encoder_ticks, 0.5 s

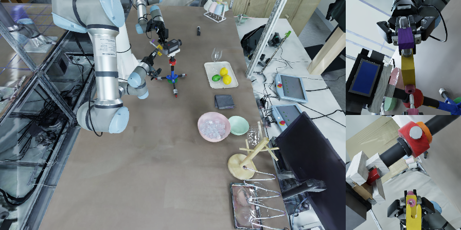R joints 10 -85 103 24 79 132, 270 -126 287, 31 95 -1, -55 17 -82, 18. L joints -16 -114 -104 -166 -84 55, 325 -22 269, 32 -88 -34, -47 16 -87, 16. Camera 439 -1150 1009, -3 58 -82, 100 6 0
2161,1079,3217,2325,2947,3545,18,1868,756,860,165,1091,2670,16

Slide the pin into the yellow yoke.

2161,1079,3217,2325,2948,3545,0,1862,767,855,158,1088,2667,0
